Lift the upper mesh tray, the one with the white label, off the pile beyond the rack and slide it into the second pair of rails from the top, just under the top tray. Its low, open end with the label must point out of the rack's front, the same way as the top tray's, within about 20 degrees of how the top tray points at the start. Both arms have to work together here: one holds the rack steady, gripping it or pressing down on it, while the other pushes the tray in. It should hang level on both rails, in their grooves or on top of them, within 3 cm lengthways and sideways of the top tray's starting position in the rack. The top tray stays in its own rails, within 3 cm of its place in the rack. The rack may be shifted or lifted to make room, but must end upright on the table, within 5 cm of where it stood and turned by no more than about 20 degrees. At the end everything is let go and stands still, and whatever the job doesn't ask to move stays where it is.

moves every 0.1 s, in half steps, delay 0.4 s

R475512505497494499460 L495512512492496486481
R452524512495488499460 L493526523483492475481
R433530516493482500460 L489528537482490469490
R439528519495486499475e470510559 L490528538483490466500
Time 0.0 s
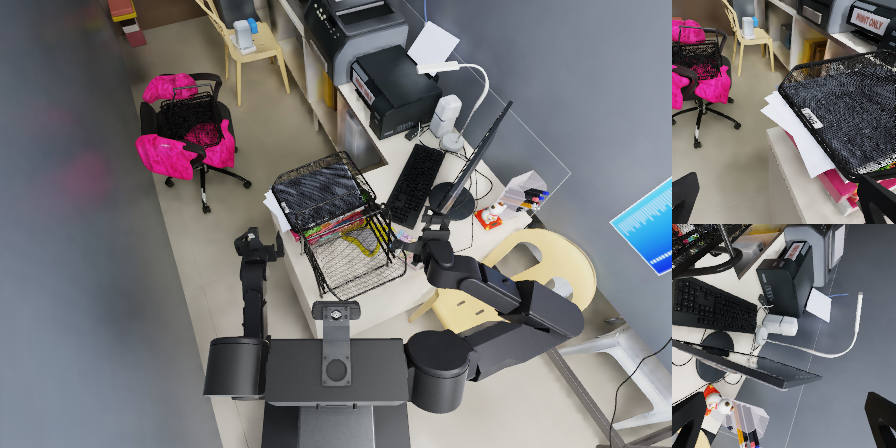C560 R561707376498537593504407537099e634709313 L443754394499534594600497502100e434781285

R446528522494488497491e470500555 L485534534479488468500
R443530522493486495500 L490534534479490468500
R440530524494486497500 L493532536481490467500
R439530522493486500500 L493534536481490467500e508492546
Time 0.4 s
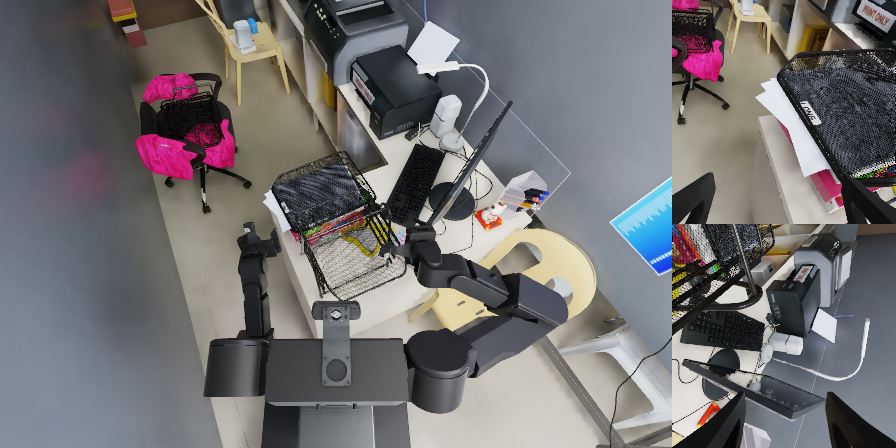C560 R551712377489541591499409541046e630712320 L442758397502543590598482506079e437782290

R441530523493486500500e464502549 L500534535480490465500e503490545
R444530523494488497500e466494548 L499534533477492469500
R446530522494488494500 L503530533480492470500
R439530522494486497500 L503530533479490468500
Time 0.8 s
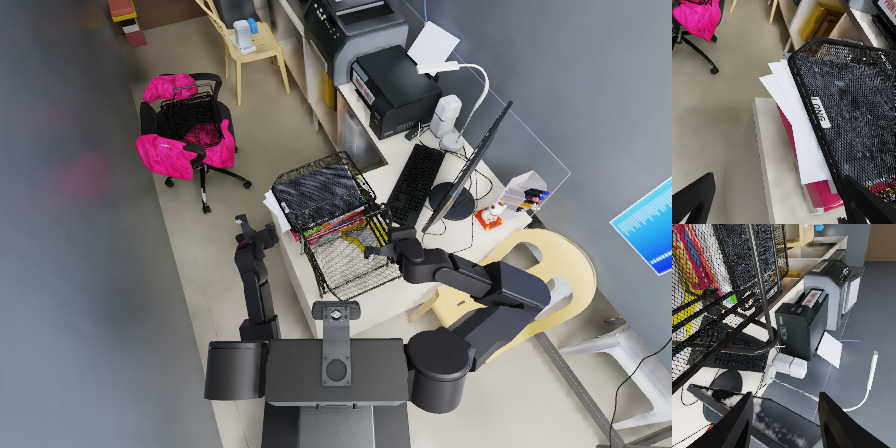C560 R539718380481545587492411544040e624714330 L440763404507554584591462517079e441781299

R440532524492488498500 L515532530480492465500e504486542
R442530527494488497500 L516530532481490467500e495484542
R447528529494490497500e462494538 L513530530479492473500
R459526529496494498500e470490532 L517526529480496474500
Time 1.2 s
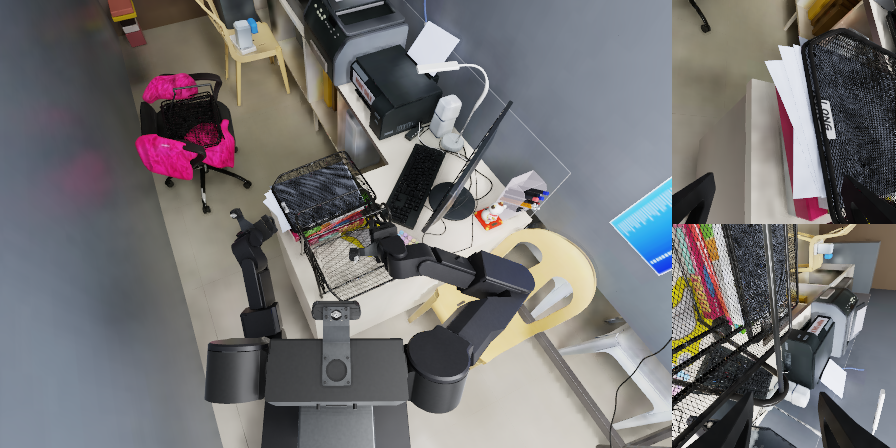C560 R526724382472549582485413547040e616716339 L440768409514563576579446529079e443779307

R477516525498498497500 L513518522487496482500
R485518522 L514520520488494479500e485488522
R487514526 L516524516486494476500e478488522
R488516528500500500500 L506522518486498487500
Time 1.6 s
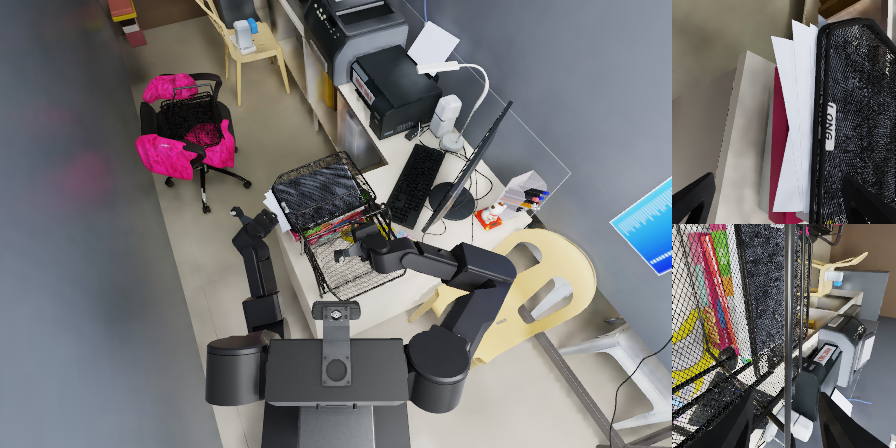C560 R513730385464553577477415548040e608718347 L443773416525569568562435543079e444776315

R493514520 L501510513492498491500
R498514517 L504508511492498491500
R498512517 L508512509491498489500e480490514
R497514518 L506512515492496486500e474488515
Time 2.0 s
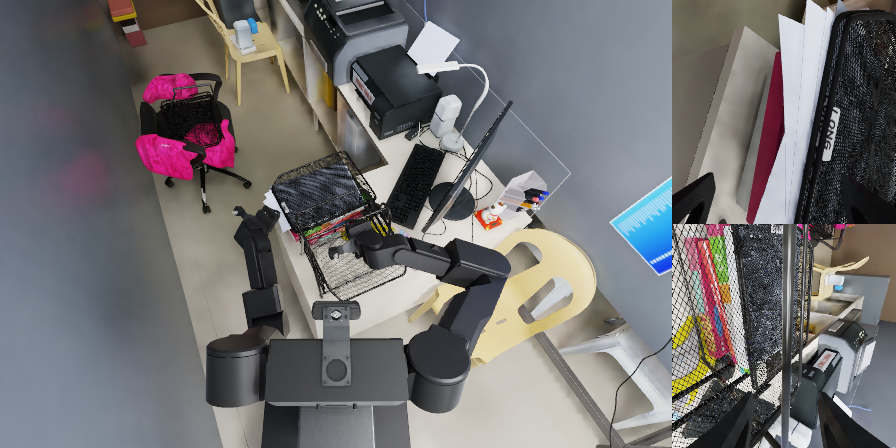C560 R510732388463554576477416549040e605717349 L446776419533570564550430551079e443774320

R497516518 L497514511491498493500
R497518518 L503512512490498492500
R496516514e496496505 L503508510493498492500
R501514509e498496504 L504504507497500495500
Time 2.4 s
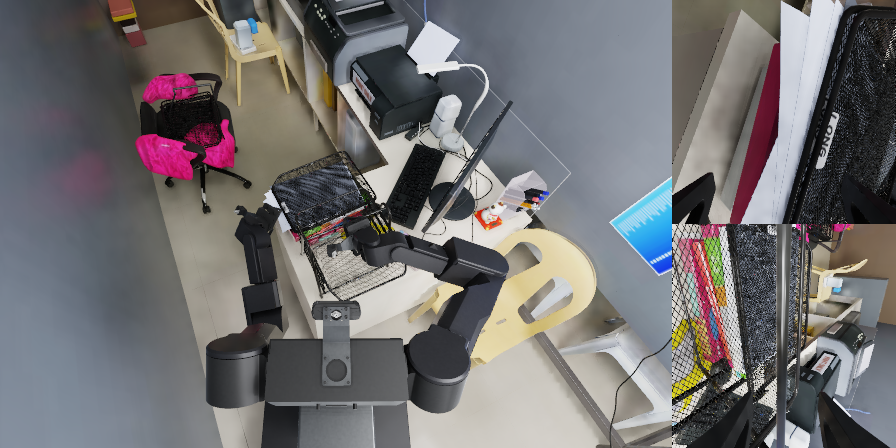C560 R509733391463554576477416548040e604718350 L448778421537570561543428555079e442772323

R502510508 L501504502e487498501
R504498511 L500504500e487498501
R504498511 L495506499
R506498510 L495506499
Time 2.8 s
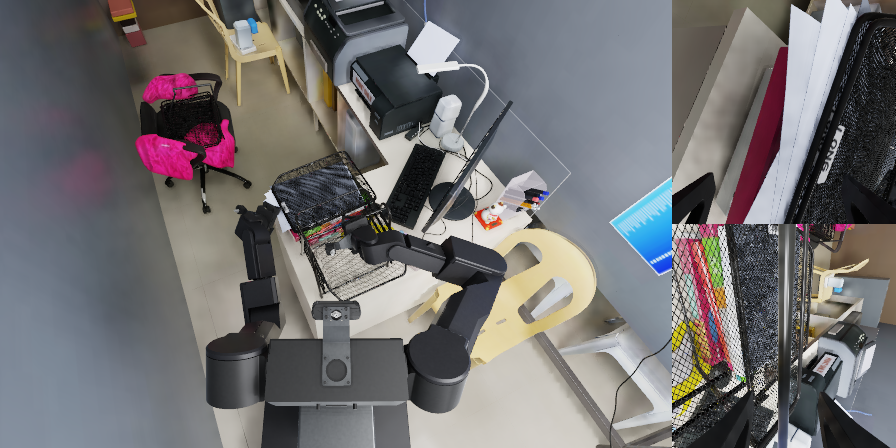C560 R508735392463554575477416549040e603718350 L448779422539570560540429557079e440771325

R504498507 L497506499
R503498505 L497506499
R502498503
hold
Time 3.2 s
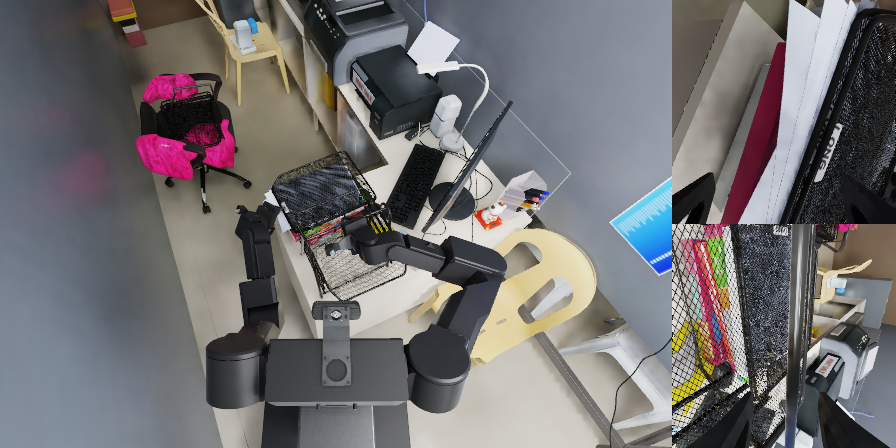C560 R508736392463555575476416550040e603718351 L448779422541569559539428558079e439771325

hold
hold
hold
hold
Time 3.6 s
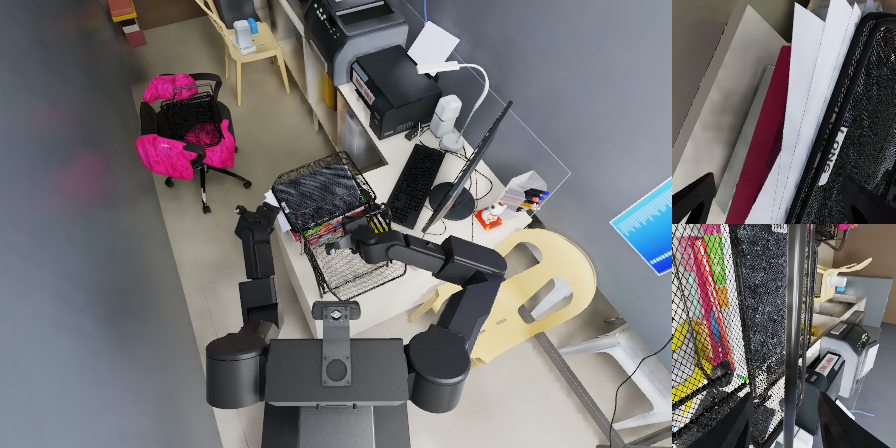C560 R509736393464555575476416550040e603717351 L448779422540570559539429558079e439771325

R500500500500500500460
R500500500500500500460
R500500500500500500475
R501506497499500498495
R498506497499500498495
R498506497499500498495
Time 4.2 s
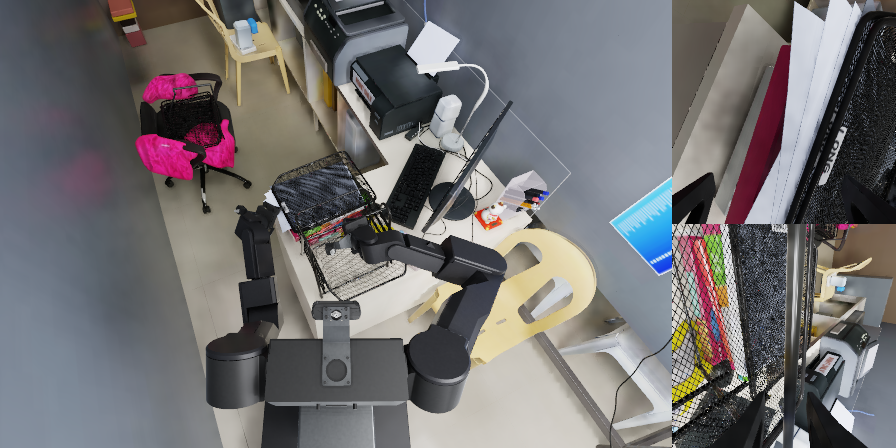C560 R508735393464554576478416549006e603717351 L448779422540570559539429558079e439771325

R501506497
R499504498
R499504498
hold
R499504498
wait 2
R501490497
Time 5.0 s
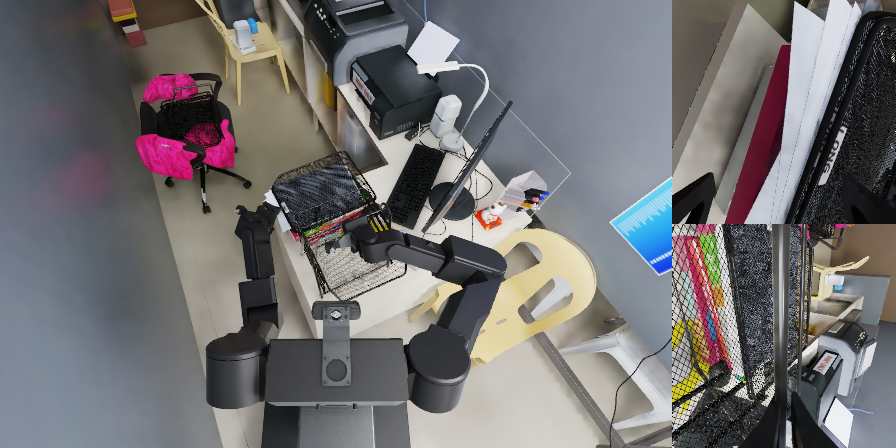C560 R508735393464554576478416549006e603717351 L448779422540570559539429558079e439771325

R500480496
R495482487498496501495
R489482481501492502495
R490484478501492502495
R488484475502492503495
R487484473502492503495
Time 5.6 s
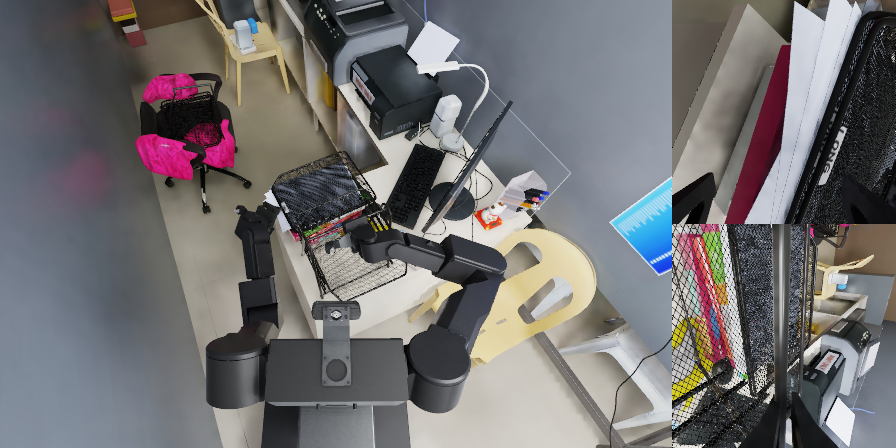C560 R509735393465556575476417550006e603717351 L448779422540570559539429558079e439771325

R488490479502494503495
R490496483502494503495
R489502485502494503495
R492502486502496503495
